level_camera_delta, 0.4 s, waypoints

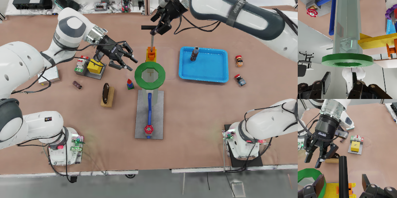R 6 617 579, -65 76 1, 2 0 100, 70. L -86 729 460, 78 47 -42, 47 0 88, 41. Camera 1120, -2 93 37, 100 2 0

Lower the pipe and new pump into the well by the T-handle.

R502505499500499501501 L500500500500500500499
